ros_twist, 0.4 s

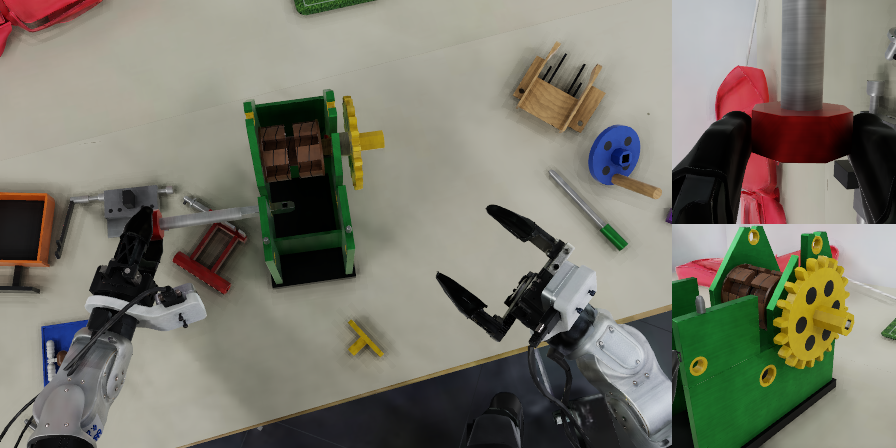R 257 -136 163, 80 59 11, 60 -80 -1, 81. L 392 178 70, 86 -47 -22, -23 4 -97, 32. Camera 149 32 835, 24 -7 -97, -27 -96 0

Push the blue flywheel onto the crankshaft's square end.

right_twist: {linear: {x: 0.000, y: 0.000, z: 0.000}, angular: {x: 0.00, y: 0.00, z: 0.00}}
right_gripper: {position: 0.082}
left_twist: {linear: {x: -0.007, y: -0.048, z: -0.001}, angular: {x: 0.00, y: 0.00, z: 0.00}}
left_gripper: {position: 0.000}
